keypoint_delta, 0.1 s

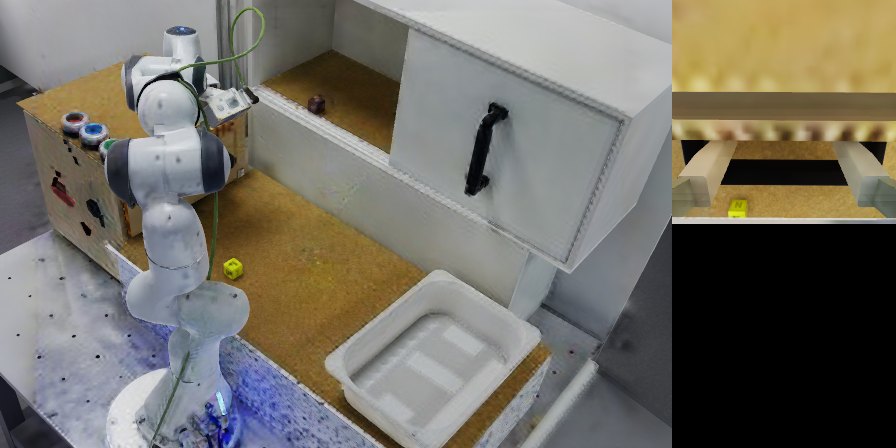R -301 1104 1550, -2 100 1, 65 0 76, 79. Camera 1287, 4 65 76, 100 -7 0

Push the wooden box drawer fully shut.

R484502525500500496508500501
